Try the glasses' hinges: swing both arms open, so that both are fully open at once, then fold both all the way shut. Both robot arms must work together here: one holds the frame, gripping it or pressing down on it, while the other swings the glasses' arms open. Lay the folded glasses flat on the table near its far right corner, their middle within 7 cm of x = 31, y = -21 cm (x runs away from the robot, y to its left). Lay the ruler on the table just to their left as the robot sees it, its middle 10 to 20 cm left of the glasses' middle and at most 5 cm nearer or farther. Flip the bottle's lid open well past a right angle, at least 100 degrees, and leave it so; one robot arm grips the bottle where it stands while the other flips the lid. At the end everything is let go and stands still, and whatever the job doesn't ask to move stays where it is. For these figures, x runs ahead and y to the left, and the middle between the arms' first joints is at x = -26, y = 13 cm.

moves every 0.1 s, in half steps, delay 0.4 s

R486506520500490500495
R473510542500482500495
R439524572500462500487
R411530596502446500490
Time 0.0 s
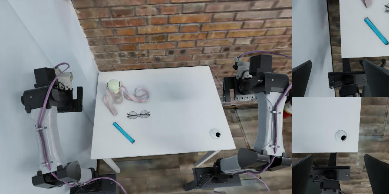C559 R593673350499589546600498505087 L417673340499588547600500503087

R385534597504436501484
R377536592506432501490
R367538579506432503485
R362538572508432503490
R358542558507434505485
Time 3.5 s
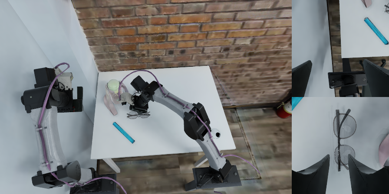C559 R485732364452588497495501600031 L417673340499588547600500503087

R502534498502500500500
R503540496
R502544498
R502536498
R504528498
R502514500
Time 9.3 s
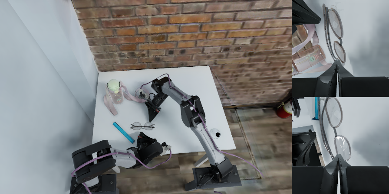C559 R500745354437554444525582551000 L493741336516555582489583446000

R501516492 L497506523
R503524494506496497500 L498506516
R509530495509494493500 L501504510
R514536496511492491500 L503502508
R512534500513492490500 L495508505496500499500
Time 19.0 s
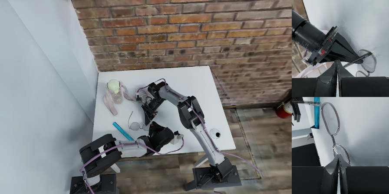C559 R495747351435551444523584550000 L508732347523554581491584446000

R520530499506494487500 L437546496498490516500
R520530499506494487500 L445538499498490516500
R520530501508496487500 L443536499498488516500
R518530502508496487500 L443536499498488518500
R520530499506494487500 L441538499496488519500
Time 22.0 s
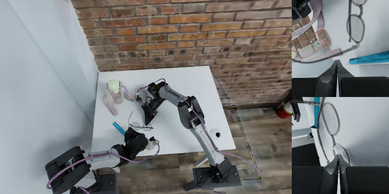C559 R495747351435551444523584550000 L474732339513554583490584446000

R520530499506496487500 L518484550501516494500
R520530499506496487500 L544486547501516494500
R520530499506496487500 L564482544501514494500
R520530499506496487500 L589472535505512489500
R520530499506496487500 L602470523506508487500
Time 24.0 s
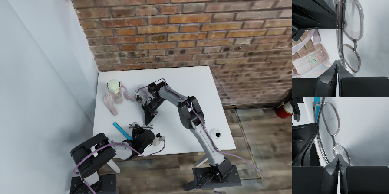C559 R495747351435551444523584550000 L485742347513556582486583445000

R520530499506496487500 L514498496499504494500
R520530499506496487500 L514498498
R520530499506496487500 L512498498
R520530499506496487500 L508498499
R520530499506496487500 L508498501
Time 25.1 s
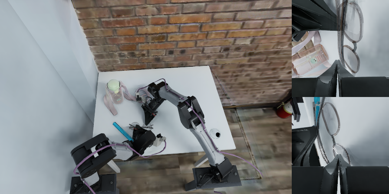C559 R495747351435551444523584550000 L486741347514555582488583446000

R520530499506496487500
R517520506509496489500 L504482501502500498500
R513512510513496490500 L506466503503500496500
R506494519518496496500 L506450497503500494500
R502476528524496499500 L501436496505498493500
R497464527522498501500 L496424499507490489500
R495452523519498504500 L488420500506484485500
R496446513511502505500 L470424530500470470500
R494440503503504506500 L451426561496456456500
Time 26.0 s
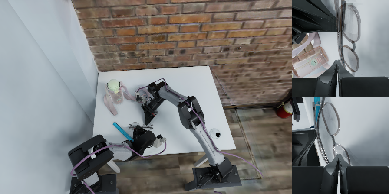C559 R495747351435552444523583551000 L487740345517558580487582444000

R496420501499510506500 L431428589493442442500
R496402502497518508500 L416432597492436437500
R496384501501522510514 L405430595493436432500
R497372494505524507507 L400426587495436430500
R492382481522510501509 L393420578499438430500
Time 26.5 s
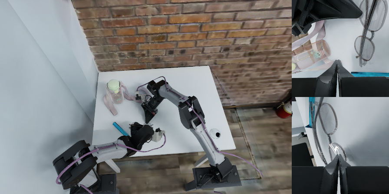C559 R496747353438558447524578558000 L483729348515559579505579439000

R486398470538498495500 L388414573501438429500
R481426464554484493512 L381408559505438429500
R477448459563476490509 L375402550507438429500
R482464468569472489512 L372398536511440430500
R489470477573472489508 L368394527514440432500
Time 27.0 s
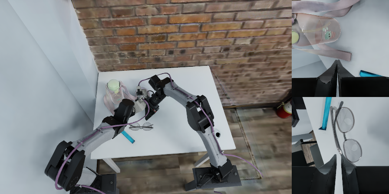C559 R495733354434563460527570566009 L462718366506561579560561448000

R494470487573474489507 L373398512514444436500
R499470490573476491500 L377400503514446438500
R503484494555484491500 L411418497514460454500
R509500495537490491500 L439434496514470466500
R516518496517496492500 L467464496508484481500
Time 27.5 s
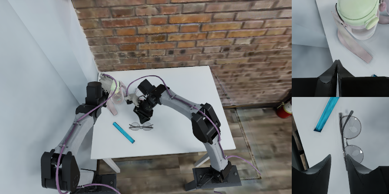C559 R489729347444581482514531594027 L435703375499560580595526482000

R521526491503500492500 L476484499503488492500
R513508490 L480486499502490498500
R504496487 L478486499502490502500
R500492486494500503500 L476486499502490504500
R500492486493500505500 L476486499502492504500
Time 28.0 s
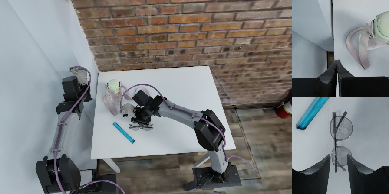C559 R489732347452588502503499600028 L422694376498556583600500502000

R500492484493500505500 L476486499501492504500
R500492484493500505500 L476486499501492504500
R498488486493500505500 L478488499502492504500
R495486489495500505500 L482494498501492504500
R497484492497500504500 L488498498501494504500
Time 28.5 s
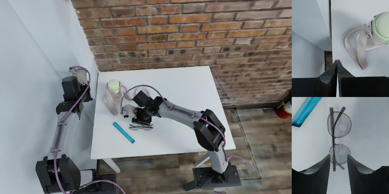C559 R490734347454589504503497600028 L422694376499557582600498503000

R497486494 L490498499
R499486496 L494498499
R500490498 L496498499
hold
hold
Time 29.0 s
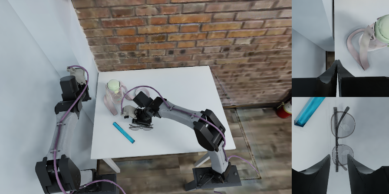C559 R490734346453588501503500600028 L420693376496556583600499505000

hold
hold
R509534493495500495500
R518566484491500489500
R518582482493500489500
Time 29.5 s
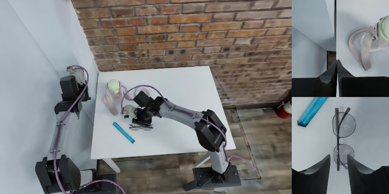C559 R490733345452588501503500600028 L420693376495556583600500506000

R508586485495500493500
R503580490495500495500
R505576491495500495500
R503564496497502494500
R504554498
R496532502500500498500
R493516507502500502500
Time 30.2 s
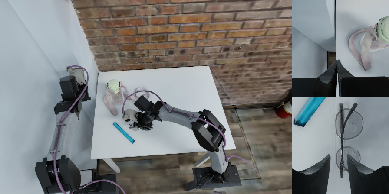C559 R491741343453588500503501600028 L420692375495556583600500506000

R495516507
R499518504
R500518502
R500518502
R500518502
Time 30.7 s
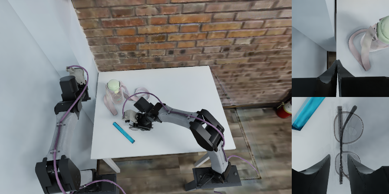C559 R489743344451587501503500600028 L420692375495556583600500506000

R502518500
R504520499
R504518499
R504516498
R502508500
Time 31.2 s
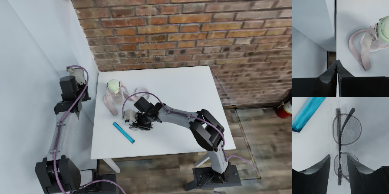C559 R489743344451587502503500600029 L420692375495556583600500506000

hold
hold
hold
R500500502500500500492
R500500502500500500492
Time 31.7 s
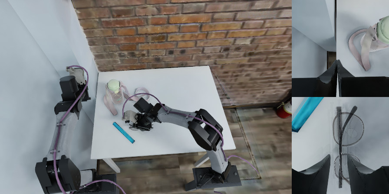C559 R489745344452588501503501600029 L420692375495556583600500506000

R500500502500500500484
R500498502500500500486
R500498502502500500489
R500498502502500500493
R500498502500500500495
hold
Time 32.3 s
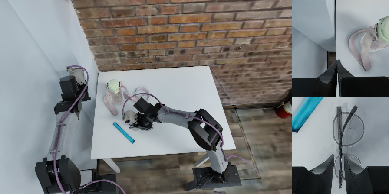C559 R489746344452588501503501600013 L420692375495556583600500506000

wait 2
R489462509505500505497
R478424517509500511496
R485404524509504511497
R490386532512506513497
R529406551509520509497
R562432575507534505497
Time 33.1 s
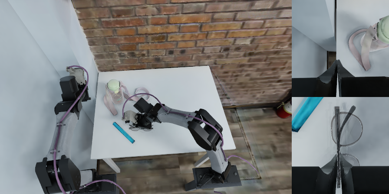C559 R490745344452588500503501600004 L420693375495556583600500506000

R600450602504548501497
R619464610502556500497
R630468602500558500497
R635470592500560500497
R634472590500560500497
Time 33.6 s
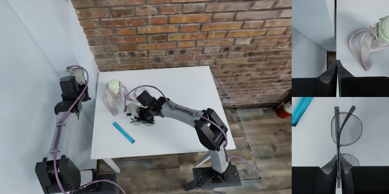C559 R494736351452587506512500599004 L420693375495556583600500506000

R632474590502560500497
R630474590502560500497
R629472593504562499497
R622470605506564501497
R616470618506564503497
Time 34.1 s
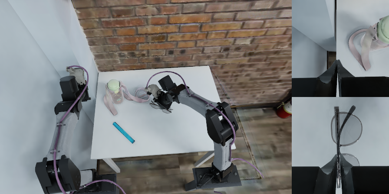C559 R521735374460589523550501587004 L420693375495556583600500506000

R620482616504564501497
R626488607504564501497
R633488598506564501497
R639486593506564501497
R630506568502558502497
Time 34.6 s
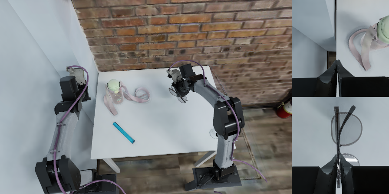C559 R547733394472588538580500560004 L420693375495556583600500506000

R617528548500552500497
R574544525498534500497
R541544523502522500497
R516532516504512499497
R507528505502506500497
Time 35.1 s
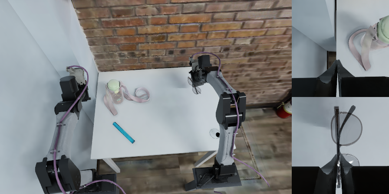C559 R574735411488588546597500524004 L420693375495556583600500506000

R505526495
R505522493
R505516495
R506510497
R506508497
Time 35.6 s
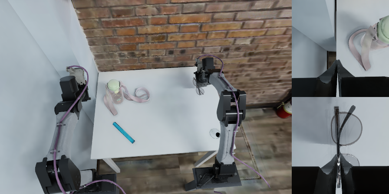C559 R580743415493587548599500513004 L420693375495556583600500506000

R506508497
R506508497
R506508497
R504506498
R504502499
hold
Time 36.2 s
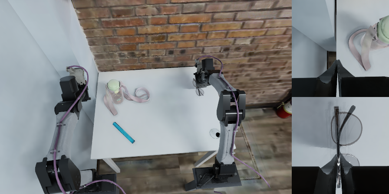C559 R580744414493588548599500513004 L420693375495556583600500506000

hold
R502500500500502500514
R502500500500502500509
R502500500500500500506
hold
hold
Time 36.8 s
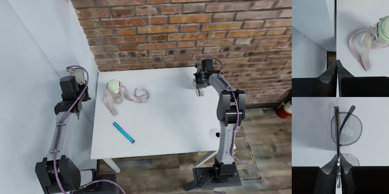C559 R581745414494588547599500512005 L420693375495556583600500506000

hold
hold
R498494502502500500516
R499488506504500499516
R498462514510500501510
R499434522514500500500
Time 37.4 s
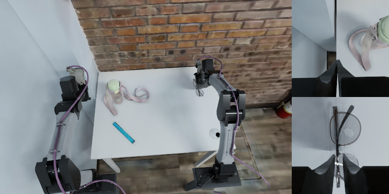C559 R581745414495588547599500511013 L420693375495556583600500506000

R498414516514500500500
R500392512514500500500
R495364507514500500500
R493340505518498502500
R458364505518494502500
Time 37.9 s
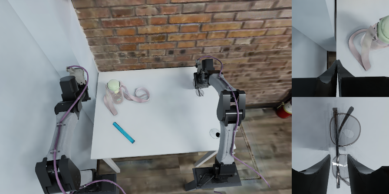C559 R581745414495588547599500511028 L420693375495556583600500506000

R424402504512490502500
R379436497506484501505
R340454492504478501505
R327462488506476503505
R332474479504478501500
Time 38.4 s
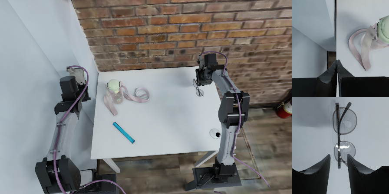C559 R580732412494588547599500512028 L420693375495556583600500506000

R342486466500482500500
R346486461500482500500
R347484453500482502505
R348482447502482502505
R351482436502482502505
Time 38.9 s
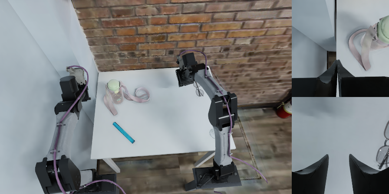C559 R549728407486588545596501528035 L420693375495556583600500506000

R354482430500482500500
R359484421500482500500
R363484419502482502500
R369484408502482502500
R373482403502482502500
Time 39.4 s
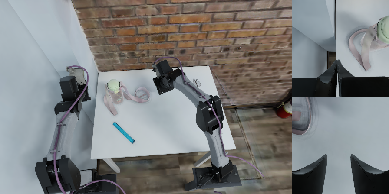C559 R518730394480590539590501543040 L420693375495556583600500506000

R378482395502482502500
R383484390502484502500
R390486383502484500500
R396486378502482502500
R414498378502484498500
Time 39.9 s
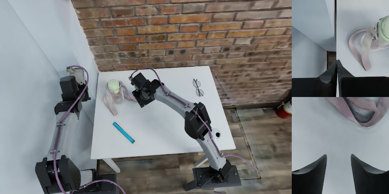C559 R491731374475591533582501557041 L420693375495556583600500506000

R430510376499484494500
R452514411501490496500
R465510444
R481504474
R496508497
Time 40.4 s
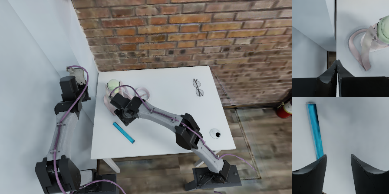C559 R470733348473592528572500569041 L420693375495556583600500506000

R502508498
hold
R498494498
R498494498
R498494498
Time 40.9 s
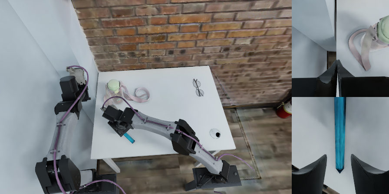C559 R465737338473592527569499572041 L420693375495556583600500506000

R498494496
R498494498
R498494500
R498494500
R498494500
R498494500
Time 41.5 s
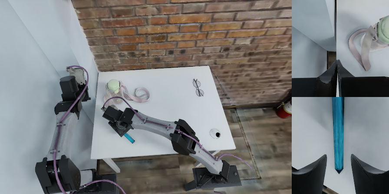C559 R465737338474592527570499572041 L420693375495556583600500506000

R498494500
R498494500
R498504500
R498514500
R498532498
R503552496498498498500
R505556493
R507558493
R507556493
R511556493495498495500
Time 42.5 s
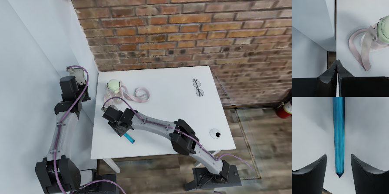C559 R464739339472592529570499571041 L420693375495556583600500506000

R515554490495498493500
R517552488495498491500
R517548488493498489500
R517544488493498489500
R515536488495498491500
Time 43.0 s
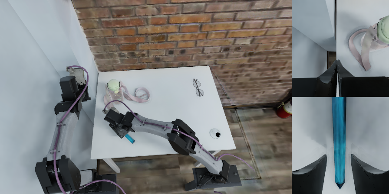C559 R464746339471591529570500571041 L420693375495556583600500506000

R513534490495498493500
R513534490495498493500
R515534488495498493500
R515534488495498493500
R515534488495498493500
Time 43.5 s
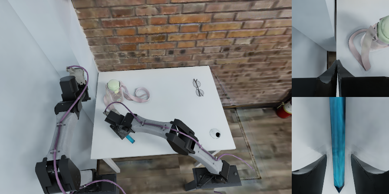C559 R465749338473592528570499571041 L420693375495556583600500506000

R515534490495498493500
R515534490495498493500
R515534488495498493500
R515534488495498493500
R515534488495498491500
R515534488495498491500
R513532490495498493500
R513532490495498493500
R513532490495498493500
R513532490495498493460
R513532490495498493460
R513532488493498493479
R515532490495498491480
R515532490495498493480
R513532490495498493490
R515534488495498491490
R515532488495498491490
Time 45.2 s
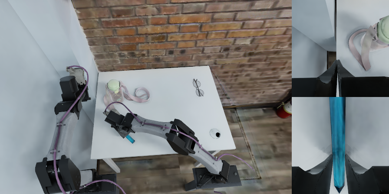C559 R465749338473592528570499571021 L420693375495556583600500506000

R515532490495498493490
R513532490495498493490
R515532490495498491490
R515532490495498491490
R513532490495498493490
R513532490495498493490
R515532490495498493490
R515532490495498491490
R515532488495498491490
R513532490495498493490
R513532490495498493490
R494486499498498502490
R475440507504498514490
R473424509506498515490
R469410512506498517490
R481402508506498513490
R493398507503498512490
R508392529506504515490
R517380554509508521490
R548380589513518527490
R583396614516524528490
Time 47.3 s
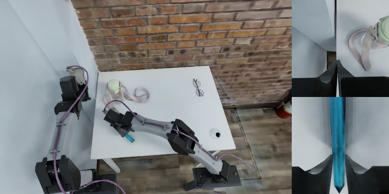C559 R465745338473592528570498571021 L420693375495556583600500506000

R612422617517528524490
R624440605517528520490
R632450584517526520490
R636450573519524520490
R627452583516524514490
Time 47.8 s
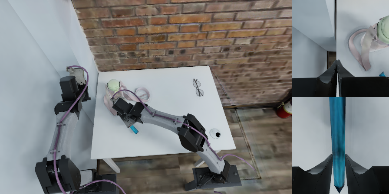C559 R474734352469588536578502563021 L420693375495556583600500506000

R615456594513524510490
R601464610506522503490
R597470615500520498490
R596472621496518497490
R595478627494516497490
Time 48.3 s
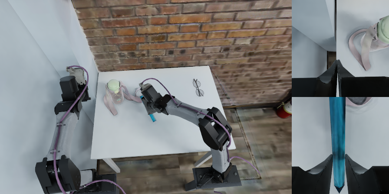C559 R503732371471582550590505544021 L420693375495556583600500506000

R606484618491516495490
R611486613494516497490
R608502587492512499490
R603520564490510499490
R565532538492504499490
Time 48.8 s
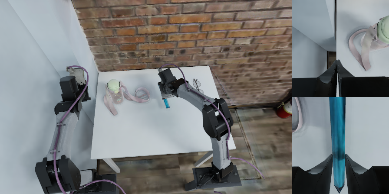C559 R527733393487587548597501525021 L420693375495556583600500506000

R532536526496498502490
R504524518
R492514515505494505490
R494514503501494504490
R497522492496496501490
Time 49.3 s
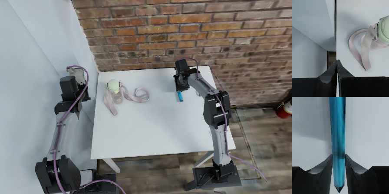C559 R551742406498592539599497511021 L420693375495556583600500506000

R497516494
R496506499
R496498502
R496498502
R496498502
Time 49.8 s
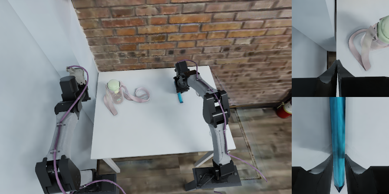C559 R551747406497592538599498512019 L420693375495556583600500506000

R496498502
R496498502
R496498502
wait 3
R498498502500500502514 L522532499492500499500
R500498500 L544564496484500498500
R498498500500500502524 L586574497484500500500
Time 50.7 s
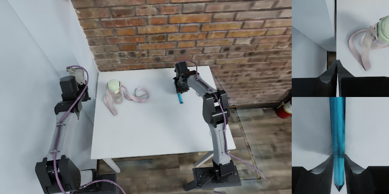C559 R551748406496592538599498513018 L420693375495556583600500506000

R500500500500500500513 L623570499488498502500
R500494500500500500509 L629554498494494501500
R502488500 L614544496498490502500
R502466498 L569532505500486500500
R503444496 L538526515502486500500
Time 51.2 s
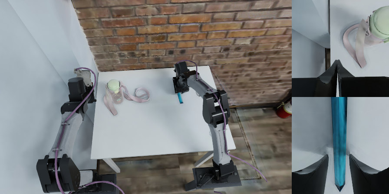C559 R550748406495592538599499514039 L429698375497559581600501503000

R501418492 L510522515500486500500
R498392496508498503500 L505520509498490502500
R467406508516492512507 L503518506496494502500
R437426528523484523507 L505516505
R391450544533472536513 L507516505
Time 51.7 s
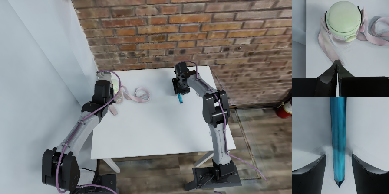C559 R551748403497594533599499514044 L448702376497557582600501503000

R356468544536462544509 L507514505
R338472525536452548514 L506510503
R334476507532448548510 L504502503
R339470488532442548515 L502498502
R342464478532440546510 L502498502
